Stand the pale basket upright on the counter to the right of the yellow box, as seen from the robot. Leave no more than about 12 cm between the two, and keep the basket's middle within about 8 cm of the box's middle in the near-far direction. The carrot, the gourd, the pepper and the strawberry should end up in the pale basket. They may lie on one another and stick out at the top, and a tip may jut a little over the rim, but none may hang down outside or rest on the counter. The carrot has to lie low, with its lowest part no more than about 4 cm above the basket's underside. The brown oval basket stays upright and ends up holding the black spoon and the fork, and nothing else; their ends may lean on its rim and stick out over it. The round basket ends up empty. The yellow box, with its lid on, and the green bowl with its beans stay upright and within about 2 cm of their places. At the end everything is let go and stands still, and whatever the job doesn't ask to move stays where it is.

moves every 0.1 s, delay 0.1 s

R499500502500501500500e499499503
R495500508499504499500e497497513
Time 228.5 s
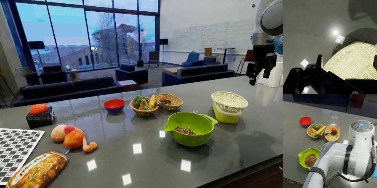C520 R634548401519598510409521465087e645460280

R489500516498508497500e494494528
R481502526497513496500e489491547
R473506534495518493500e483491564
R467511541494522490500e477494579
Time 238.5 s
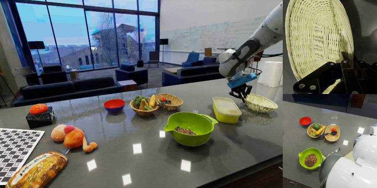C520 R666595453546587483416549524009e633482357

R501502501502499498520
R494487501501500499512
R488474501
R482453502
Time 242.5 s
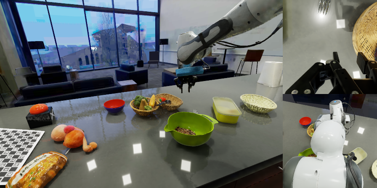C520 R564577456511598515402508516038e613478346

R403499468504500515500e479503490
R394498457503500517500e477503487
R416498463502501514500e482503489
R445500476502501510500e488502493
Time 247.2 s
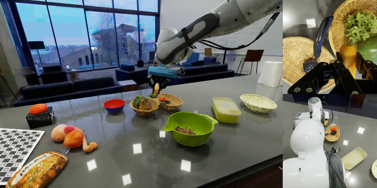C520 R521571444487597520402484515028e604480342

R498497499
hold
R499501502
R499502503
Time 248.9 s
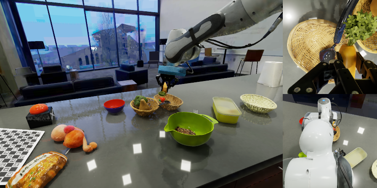C520 R540572454489597520402486517028e610478345

R648503533501501488490e543484499
R617500521501500490490e534485496
R646502515500501488490e541483492
R667503503498501487490e546482488
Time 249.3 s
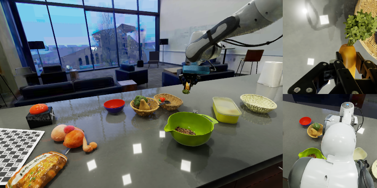C520 R579575467498598520402494520028e622476347

R629502496498501489490e535485487
R648502485497501489490e539484483
R656502470496501489490e539483478
R617500472497500491490e529486480
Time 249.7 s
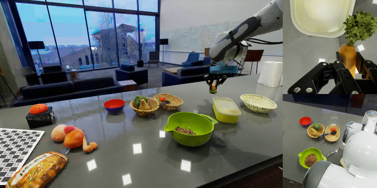C520 R625578467507598516403503522028e634473346

R625501461496500491490e529485477
R620501452495500491490e527486475
R618501445494500492490e525486473
R603500446495500493490e521488475
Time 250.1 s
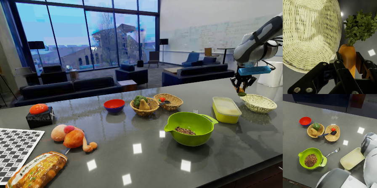C520 R664580457514599510403511524028e644470342

R571497458496500494490e513490479
R536494475498499495490e505493485
R511493488499498496490
R501492496500498497490
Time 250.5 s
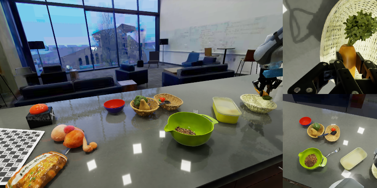C520 R687582445516598506404514525028e649468337

R501492498500498497490
R503493498500499496490
R505493498500499496490
R504494498
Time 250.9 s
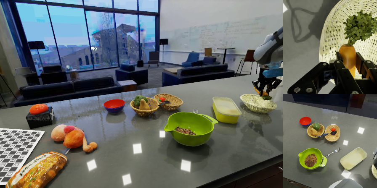C520 R686581445517598506404515523028e649467336

R502495498
R501497498
hold
hold
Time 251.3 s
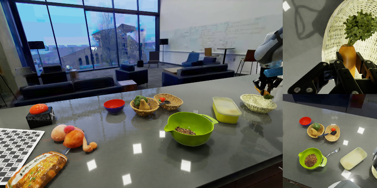C520 R687580444519598506404517522027e649467335

hold
hold
hold
hold
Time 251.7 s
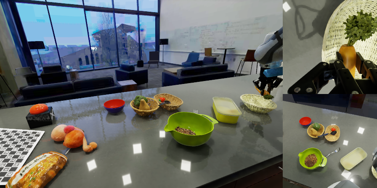C520 R687580444519598506404518523027e649467335

hold
hold
hold
hold
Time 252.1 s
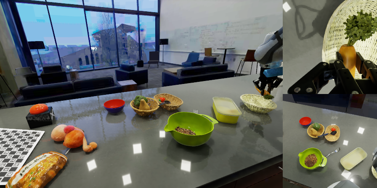C520 R687580444520598506404518523027e649467336

R500510501
R500520501
R500534501
R500545503
R500547504
R500544505
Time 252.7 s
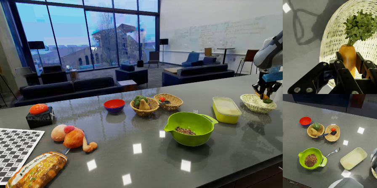C520 R686586443520598505404518523027e649468337

R501533506
R501524506
R501513505
R501507505
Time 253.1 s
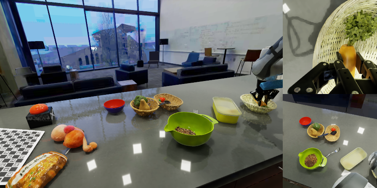C520 R686598443519598505404518523027e651471343

R501504504
R502504504
R502503504501500500517
R502503504501500500517
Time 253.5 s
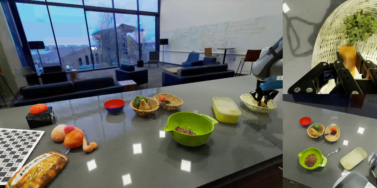C520 R686598443519598505404518523027e651472343

R501502503501500500517
R501501503501500500511
R499493502
R498485500
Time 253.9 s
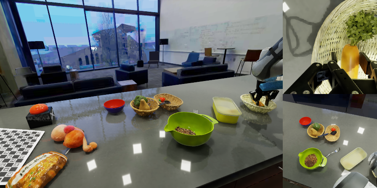C520 R686598444520598506404518523044e651472344

R495470499
R492457498
R489448495
R487445492
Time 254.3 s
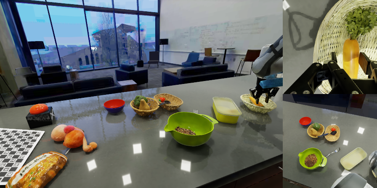C520 R686593445520598508404518523044e650470341

R488459491
R490475492498500502500
R492489493498500503500
R493497493497500503500
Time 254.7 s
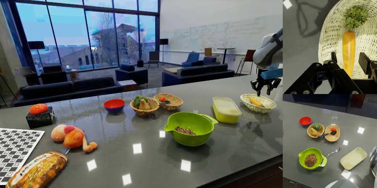C520 R685581445522597509405519523044e648467335

R493498493497500503500
R493498494498500503500
R493497496499500503500
R496496498
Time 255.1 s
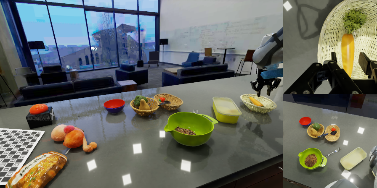C520 R684581444521598507405519524044e648466335

R499496498
R501497498
R502499499
hold
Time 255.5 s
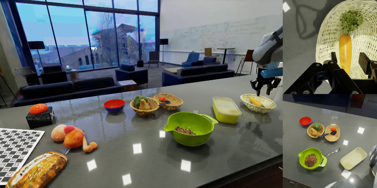C520 R683580443519598507404517523044e647466334

hold
hold
hold
R496501503500499500500e500501502
R487501512500494500500e498503506
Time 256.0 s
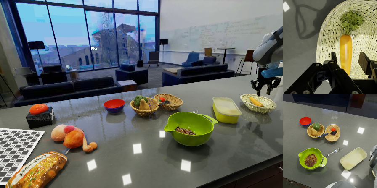C520 R683580443519598507404517523044e647466334

R472500525500486500500e495506513
R455499540500478501500e491510521
R435500556500470501500e487515530
R417502567501463500500e482520538
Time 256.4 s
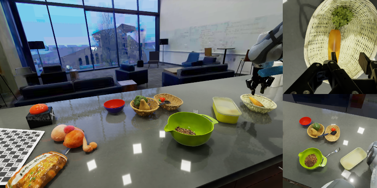C520 R674579448517598509402516508044e646467336

R401505572501457499500e476526544
R385507572501453499500e470530547
R372508569501449498500e464534547
R410508550501464498500e473528537
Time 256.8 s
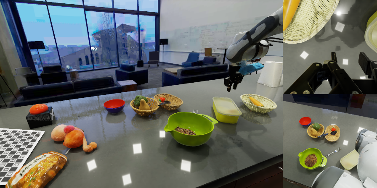C520 R647578463511598516406516471044e640470343

R404509544501462498500e469530535
R393510539502458498500e464533533
R369510535503451498500e455538532
R399510526502465497500e463531525
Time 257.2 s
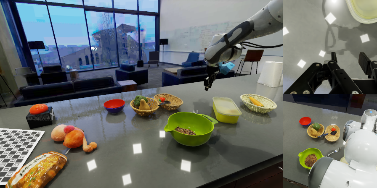C520 R614579476503598522427517434044e631477351

R394512518503464497500e460534523
R393512512504462497500e459535519
R385512506505459497500e456537517
R384513499505461497500e455537513
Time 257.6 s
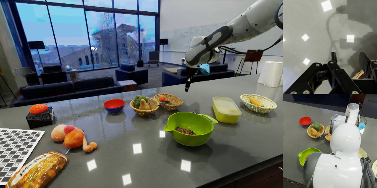C520 R574580479493597525466521408044e619485357

R396513495504466498500e458535510
R419513495504473498500e465531508
R448511500503482498500e475525507
R475510506502490497500e485519507
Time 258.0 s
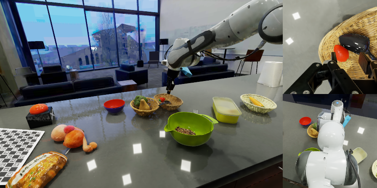C520 R545581475485596524496524403044e609491358

R492508509501495498500
R498507509501498498500
R499507507
R499508505
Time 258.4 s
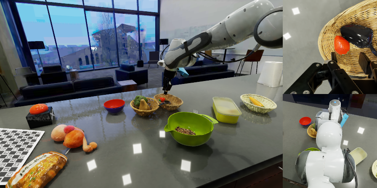C520 R539581475483596524504525403044e607494359

R499509504
R499508504
R499506503
R498502502
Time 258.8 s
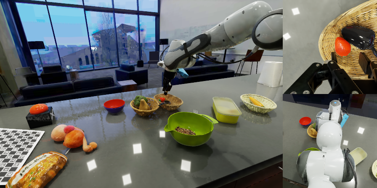C520 R539583476484596524505525403044e606495360

hold
R499498499
hold
hold
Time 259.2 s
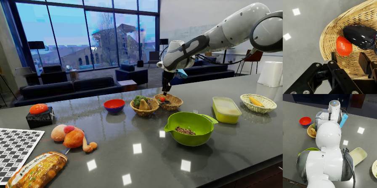C520 R538584477484596525506526404044e605496360

R502500499
R502500499
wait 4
R496514501
R492528503
R491529504
R488536508
R486539514
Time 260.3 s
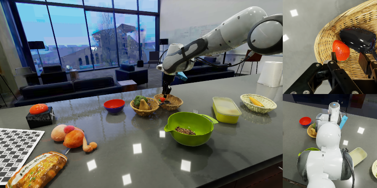C520 R538590476486596523506524403044e604499361

R486533516503501502500
R488525516503501502500
R490515512503501501500
R492509510
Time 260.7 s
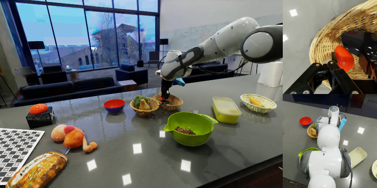C520 R537598477486596523506524403045e603504364

R492504508
R494504507
R495504506
R495504506
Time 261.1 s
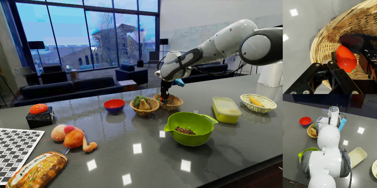C520 R536599478485596523506524403045e602506364

R496504505502501501460
R497503504501501501460
R499503502501500500460
R501502501500500500466
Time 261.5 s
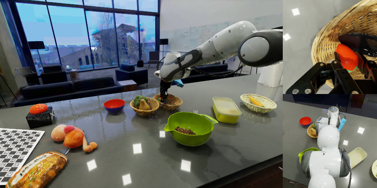C520 R534599479484596525505526404034e602507364

R502502500500500500467
R502502500500500499467
R503494498
R504485495
R509469491
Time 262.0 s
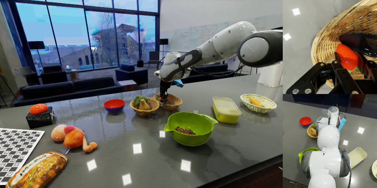C520 R534599480484596525505526404034e602507364

R513453487
R518441484
R524435479
R523451478497500499490
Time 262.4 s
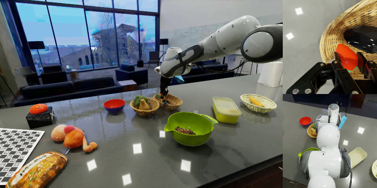C520 R535590480484595527505528404034e603503363

R519468479497499499490
R515484481497499499490
R511492483497499499490
R508494485497498499490
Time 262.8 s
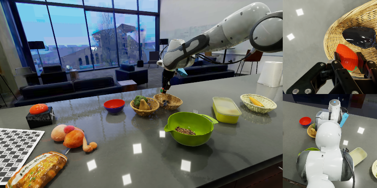C520 R538582479484595527504528404034e605496360

R507491487498498499490
R506490489
R505491491
R503495494
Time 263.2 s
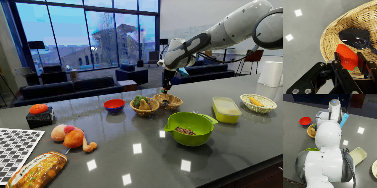C520 R540581476485595526504527404034e606494358

R501499497
R499502499
R498503501
R498503502
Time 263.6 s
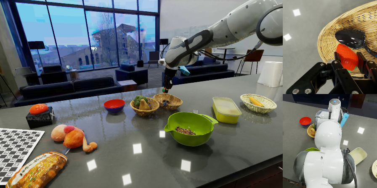C520 R541579474485596525506526404034e607492357

R498501503
R499501504
R499501504
R499501504
R498501504
R498501504
R498501503
R503500505500502500490e500503503
R518500509499507500490e506500503
R542500514497515500490e513496504
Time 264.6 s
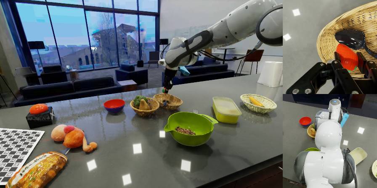C520 R541580474485596525506526404034e607492358

R570500518496525500490e522491504
R597499519494534500490e531486503
R620499514493542500490e538481500
R638497504492548500490e544475495
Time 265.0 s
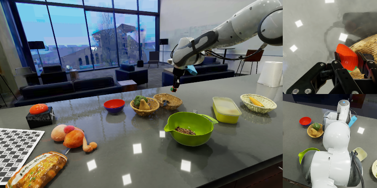C520 R562581483490596525483523404034e614491360

R650495492491553500490e548470489
R606494484493540500490e534474486
R608493475493542499490e533472482
R614494465493548499490e534471479
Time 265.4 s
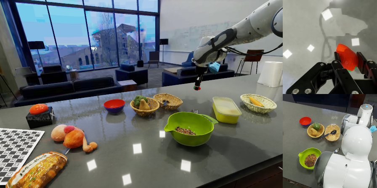C520 R600581487499598521446517418034e626488361

R634495455493555499490e539469475
R602494460495542499490e530474477
R604494453495543499490e529474474
R601494444495546498490e527474471
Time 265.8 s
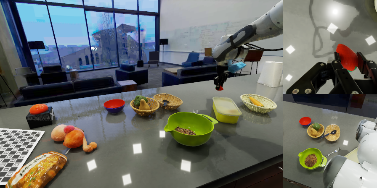C520 R641581480508599512413513453034e638482358

R607494434495551497490e528474468
R607494429496551497490e527474466
R595494428496547497490e523475466
R575494433497540497490e517478468
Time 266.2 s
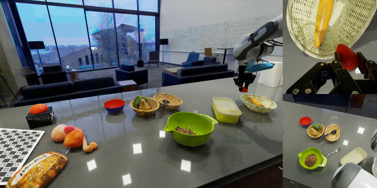C520 R674581465514599502401514497034e648478352

R552494443498532497490e510481473
R529494458498523498490e503485478
R511494471499515498490e499488484
R500494481499509499490
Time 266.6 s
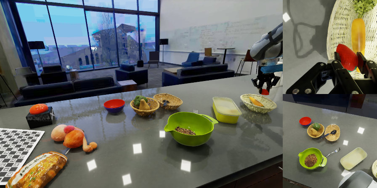C520 R692581453516599496404516524034e653474347

R497494486499506499490
R497495488499505499490
R497495489499504499490
R497495489500504499490
